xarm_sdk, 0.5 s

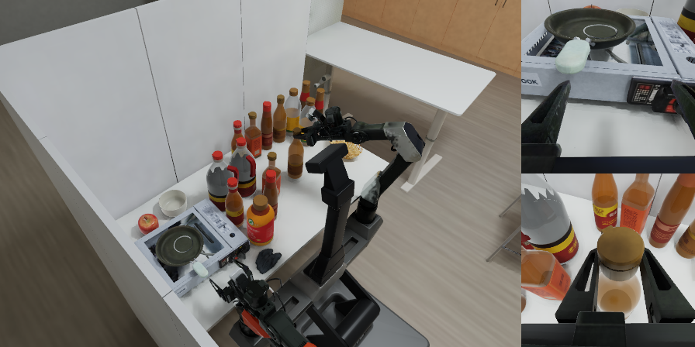R 321 -226 252, 88 31 -36, 34 -94 1, 33. L 128 334 109, 99 -2 -12, -1 -100 7, 92. Camera -372 650 1154, 50 -49 -71, -70 -72 0
right.set_servo_cartesian([320.9, -226.0, 252.3, 178.9, -68.8, 20.9])
right.set_gripper_position(304)
left.set_servo_cartesian([127.6, 334.2, 109.5, 148.9, -82.0, 30.2])
left.set_gripper_position(850)

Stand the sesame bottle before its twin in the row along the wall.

right.set_servo_cartesian([412.1, -315.7, 266.3, 179.6, -71.6, 4.1])
right.set_gripper_position(0)
